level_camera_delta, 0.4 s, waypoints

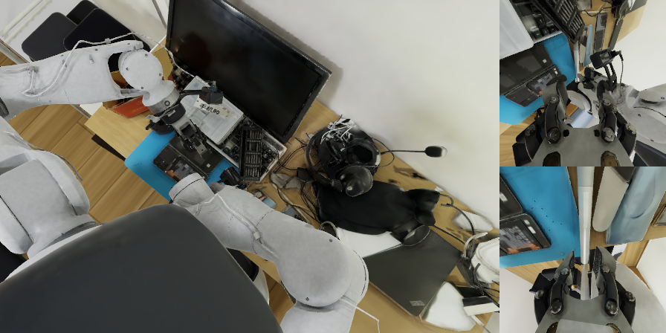R -110 965 78, 0 100 0, 63 0 -78, 35. L -120 843 225, 46 71 -53, 46 -70 -54, 52. Camera 1010, 0 98 21, 100 0 0

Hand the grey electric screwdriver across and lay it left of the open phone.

R495503501500502500499 L500500500500500500499
